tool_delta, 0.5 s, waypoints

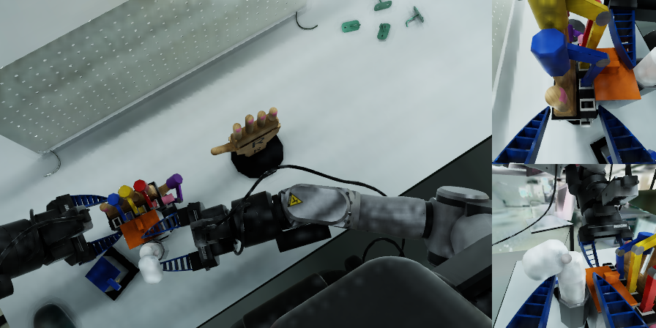R -170 873 14, -96 9 -28, -28 -3 96, 51. L -263 906 75, 65 68 34, 44 3 -90, 65. Camera 1055, 0 98 20, 100 0 0

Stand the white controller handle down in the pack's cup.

R505500466500500500501 L501501465500500500501
